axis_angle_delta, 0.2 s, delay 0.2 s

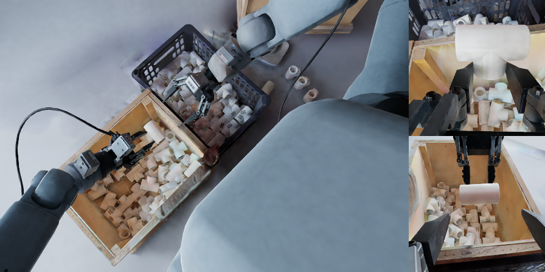R 345 -79 342, 15 85 -50, 99 -10 11, 79. L 354 9 285, -5 -82 -57, -99 10 -5, 32. Camera 108 38 1188, 15 -15 -98, -70 -71 0

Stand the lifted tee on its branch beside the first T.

right position: 0.0 0.6 0.1; rotation: 0.50 0.76 0.42 0.3; gripper: 8.0
left position: 0.4 -0.8 0.9; rotation: -0.40 -0.50 -0.77 2.7; gripper: 0.0
